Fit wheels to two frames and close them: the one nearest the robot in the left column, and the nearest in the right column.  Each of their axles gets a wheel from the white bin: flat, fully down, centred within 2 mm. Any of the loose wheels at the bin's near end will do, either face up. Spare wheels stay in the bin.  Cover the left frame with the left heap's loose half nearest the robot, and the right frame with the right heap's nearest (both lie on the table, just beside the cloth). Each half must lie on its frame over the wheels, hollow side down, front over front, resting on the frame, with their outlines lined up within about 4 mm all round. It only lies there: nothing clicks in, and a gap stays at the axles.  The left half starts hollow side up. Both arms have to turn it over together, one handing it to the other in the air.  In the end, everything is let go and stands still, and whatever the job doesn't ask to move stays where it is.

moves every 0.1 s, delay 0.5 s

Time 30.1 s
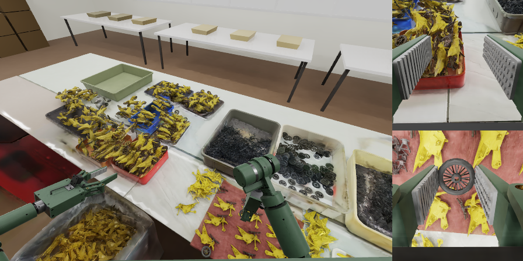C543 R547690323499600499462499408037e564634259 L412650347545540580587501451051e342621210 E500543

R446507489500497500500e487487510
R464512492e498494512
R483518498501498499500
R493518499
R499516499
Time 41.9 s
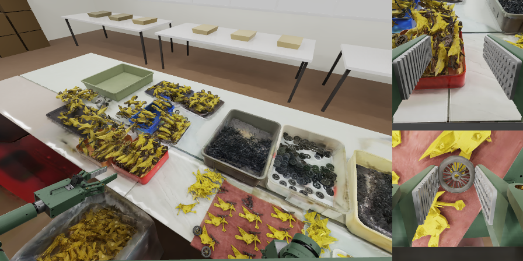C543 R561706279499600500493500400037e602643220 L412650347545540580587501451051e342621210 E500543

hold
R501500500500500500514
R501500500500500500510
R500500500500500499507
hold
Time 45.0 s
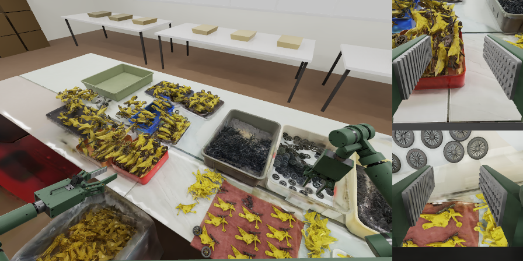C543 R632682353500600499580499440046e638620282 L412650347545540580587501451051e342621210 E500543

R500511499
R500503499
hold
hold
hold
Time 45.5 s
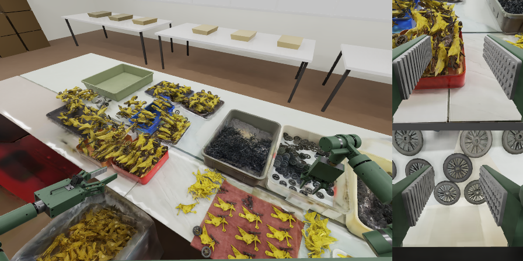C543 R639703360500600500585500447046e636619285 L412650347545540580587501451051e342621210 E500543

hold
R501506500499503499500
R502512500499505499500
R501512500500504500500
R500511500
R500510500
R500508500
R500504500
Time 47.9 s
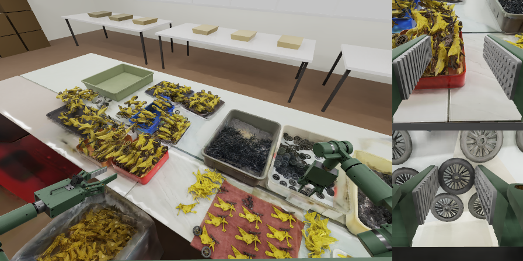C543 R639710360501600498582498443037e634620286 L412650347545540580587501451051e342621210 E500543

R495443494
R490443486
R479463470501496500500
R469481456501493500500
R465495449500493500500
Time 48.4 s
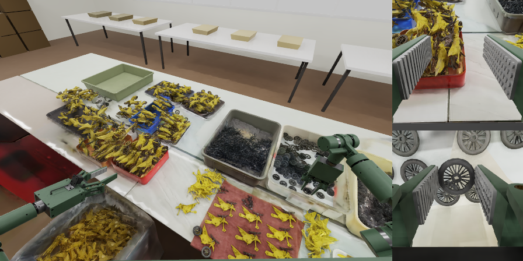C543 R639699359501600497582498443037e636619285 L412650347545540580587501451051e342621210 E500543

R464502449500493500500
R464507448500493500500
R465510448500494501500e488524462
R465512448500494501500e486522461
R464514448500494500500
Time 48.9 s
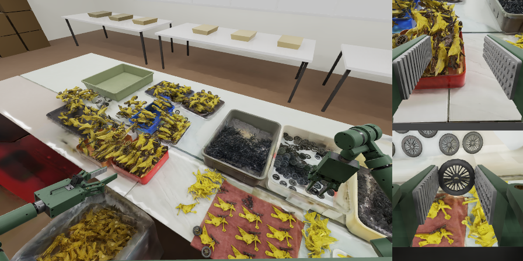C543 R627678341501600498586498449037e639623276 L412650347545540580587501451051e342621210 E500543

R464514447500494500500
R464513447499494501500
R464513448499494500500
R464514448500494500500
R464514447500494501500
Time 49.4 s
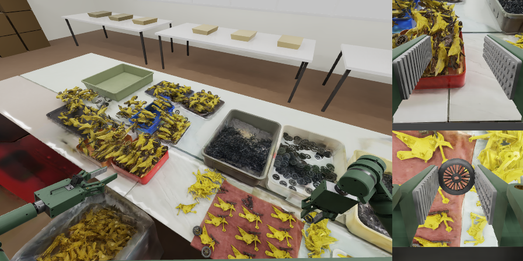C543 R610683315501600499591499459037e636633258 L412650347545540580587501451051e342621210 E500543

R465513447499495500500
R466513449499495500500e488499461
R467512452500494501500e489497461
R478515466499496501500
R488519480
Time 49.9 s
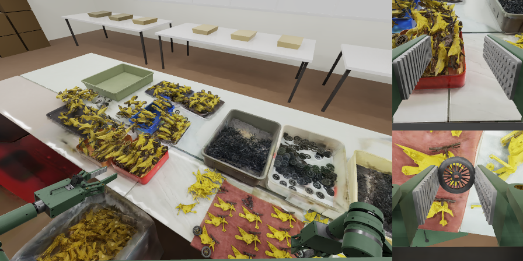C543 R592690287501600500595499470037e632638237 L412650347545540580587501451051e342621210 E500543

R496520491
R500518497
R501509499
R501502499
hold
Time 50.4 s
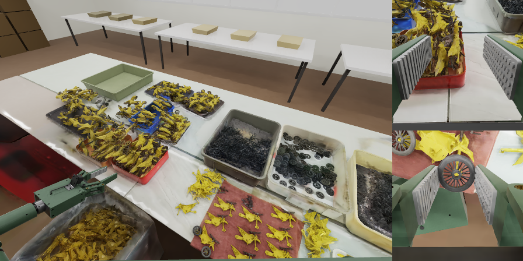C543 R577699265500600499598500478037e630637219 L412650347545540580587501451051e342621210 E500543

hold
hold
R501504499
R502508497
R502508498
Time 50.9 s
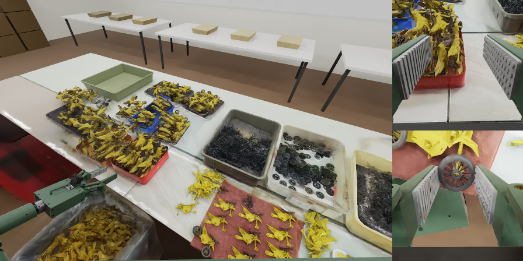C543 R576703264500600499598500478037e631635217 L412650347545540580587501451051e342621210 E500543

R501506499
R500506500
R500506500
R500503500
hold
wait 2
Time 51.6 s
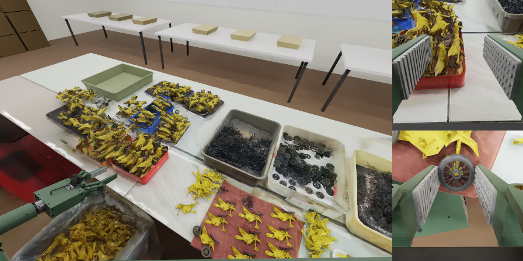C543 R577707263500600499598500478037e633634216 L412650347545540580587501451051e342621210 E500543

R500500500500499500516 L508503499499503502500
R500500500500499500516 L515506498497505505500
R500493500500500500513 L531513496494509512500
R500485500 L546518494491512517500
R511477505501505500500 L553517495490514519500
R523472509501510500500 L557517495490516520500e523508601
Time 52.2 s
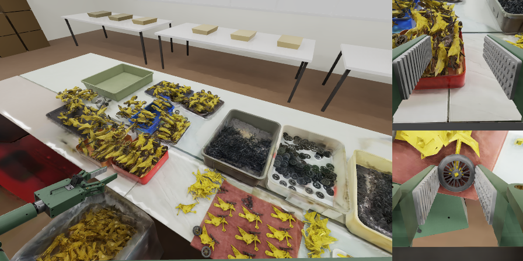C543 R577708263500600499598499478039e633634216 L413651347546541579586502449051e342622215 E500543

R539481515500517500500 L558517496490516521500e542505600
R551492520500522500500e510492487 L557517496490516521500
R551498520500521499500e507493487 L559516496491517520500
R545500518500519499500 L558518495490516520500e589498558
R528506514501510500500 L558519494489516520500e599495543
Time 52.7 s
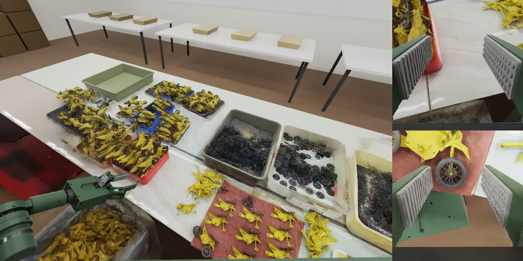C543 R582699265500600499596499471051e633634215 L436663343544570557569514429051e349626246 E500543

R512512509 L561519492489516519500
R505508503 L558520493489516520500
R501502500 L555521494489516521500e604461512
L538532496493510514500e578480492
L524542494496504506500
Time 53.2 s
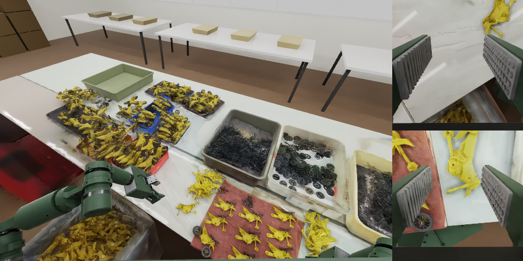C543 R603697275501600499581499442051e637631212 L463674341526592531541518411051e380625284 E500543

L508535497498502503500
L502522499e512509486
L500511499e507510487
Re496503501 L501503496
Re496503501
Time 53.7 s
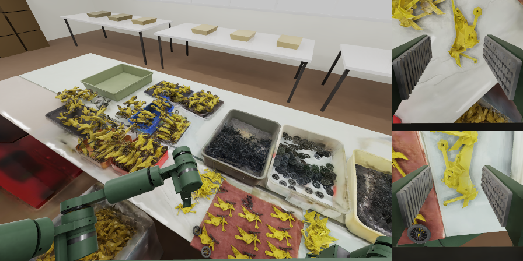C543 R605700276500600500581499441051e638630211 L488689338501599510514510401051e424614294 E500543

hold
hold
hold
R501506500 L500507500
R501512500 L501513500
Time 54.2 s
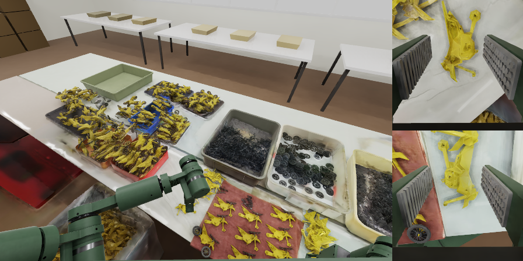C543 R605700276500600500581499441051e638630211 L490697338499600509512509401051e429615290 E500543

R502518499499500500500 L501518500
R502521498 L501522500500499500500e511506486
R501516499 L500517499e512507485
R501510499 L501511496
R501508499 L500508499
R500507499 L500508500
R500504500 L500504500
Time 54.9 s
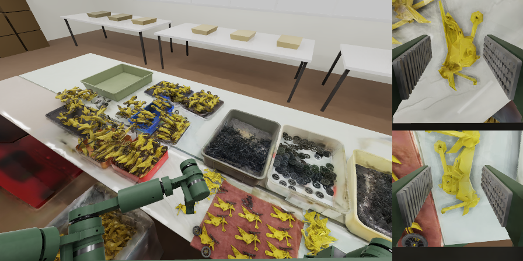C543 R606707276500600499581499441051e638630209 L490705339499600510513510401051e430616288 E500543

Le504500497
Le504500497
hold
hold
hold
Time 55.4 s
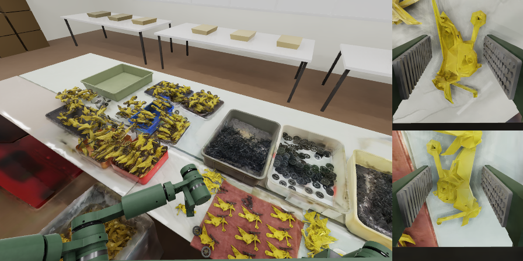C543 R606711276500600499581499441051e637629208 L490709338499600509513509401051e433618285 E500543

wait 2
R500500500500499500495 L500500500500500501495
R500500500500499500495 L500500500500500500495
R500500500500500500495 L501499500500500500495
R500500500499500499495 L500500500500500500495
R500500500499500499495 L500500500500500500495
R500500500500500500495 L500501500500500500495
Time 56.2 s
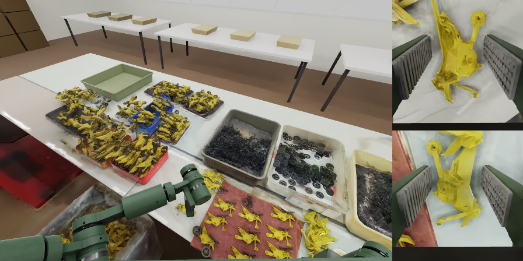C543 R606711276500600499581499441051e637630208 L490709338499600509513509401051e433618284 E500543

R500499500501501500495 L500500500500500500495
R500498499500500500495 L500499500500500500495
R500500500500500500495 L500500500500500500495
R500500500500500500507 L500500500500500500495
L500500500500500500507
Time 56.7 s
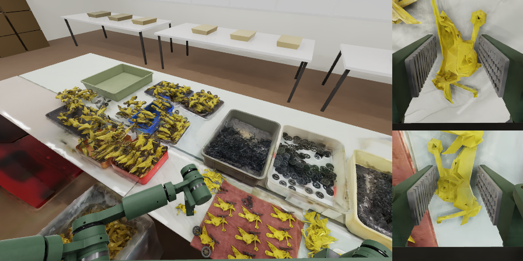C543 R606711276501600498582498442041e637630209 L490709338499600509513509401041e434618284 E500543

hold
hold
R496499496 L500491500
R492498492 L500483500
R489496486 L501467500499499498500
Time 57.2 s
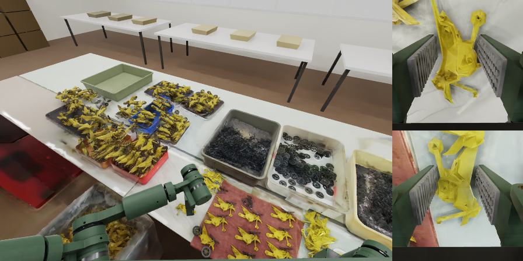C543 R606711276501600498582499442040e637630209 L490709338499600509513509401040e434618285 E500543

R488496482 L501454499497498496500
R491482486 L501459497491493488500
R493468491 L502467495485489480500
R488471499500490500500 L501469495483488478500
R483478504500480500500 L501468496484488478500
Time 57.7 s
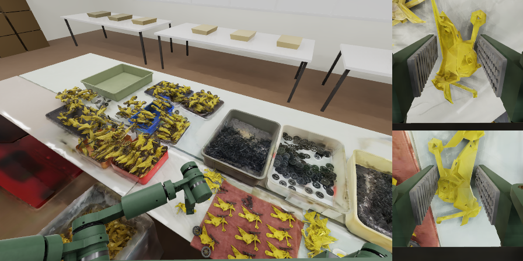C543 R604710273501600499582498442040e636630208 L490703338499600508513508401040e433618285 E500543

R481487508501474501500 L500468496484488478500
R480494509500471501500 L500469494483488478500
R480497508500470500500e496511527 L501468494483488478500e482509497
R479498509501470500500e493510526 L500468495483488478500e483510494
R478498508500470500500 L499469495483488478500
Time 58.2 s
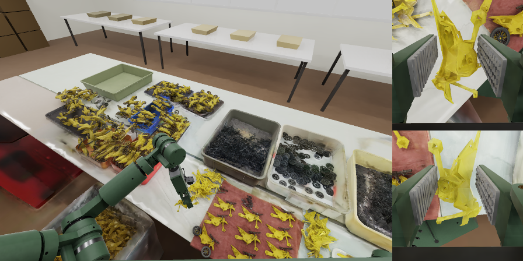C543 R598699268501600498587498451040e635630208 L491684335530595488527480406040e425620287 E500543

R478497508500470500500 L500469495483487478500
R478497509500470500500 L500469495482487478500
R478498509500470500500 L500469495482488478500
R479498509500470500500 L500468495483488478500
R479498508500470500500 L500468494483488478500
